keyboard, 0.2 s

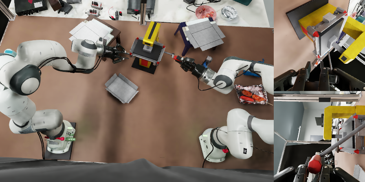R 271 960 566, -83 -2 56, 0 100 3, 26. L -50 1040 637, 88 46 9, 27 -65 71, 26. Camera 1286, 2 94 35, 100 -2 0

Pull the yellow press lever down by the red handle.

R> d14 r18 w36 e3 x26
